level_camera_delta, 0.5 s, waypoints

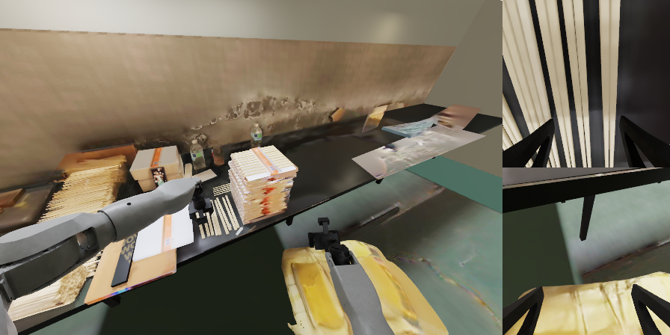R 337 726 452, 7 60 79, 99 -12 1, 89. L -246 681 518, 0 100 0, -93 0 -37, 67. Base. Camera 703, 0 58 81, 100 0 0

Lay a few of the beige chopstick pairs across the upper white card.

L499510500500500500501 B500500500
